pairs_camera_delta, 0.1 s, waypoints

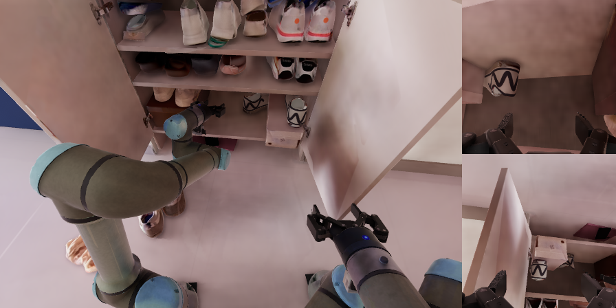R 255 133 526, 8 -35 93, -99 3 10, 88. L -71 -224 951, 38 -45 81, -92 -29 27, 76. Camera 746, -3 -63 -78

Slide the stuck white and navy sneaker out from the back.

L: position x=+94 y=-10 z=+78 rotation rx=-1.1 ry=+6.3 rz=+8.5 grip=+12
